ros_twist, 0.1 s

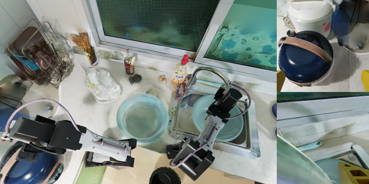R 254 -473 234, 68 -62 -38, -65 -76 7, 39. L 41 420 395, 17 79 -60, 98 -21 0, 94. Camera -120 31 972, 49 -3 -87, -8 -100 -1

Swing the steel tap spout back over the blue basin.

right_twist: {linear: {x: -0.004, y: 0.004, z: -0.009}, angular: {x: 0.04, y: 0.02, z: 0.02}}
right_gripper: {position: 0.062}
left_twist: {linear: {x: 0.000, y: 0.000, z: 0.000}, angular: {x: 0.00, y: 0.00, z: 0.00}}
left_gripper: {position: 0.094}
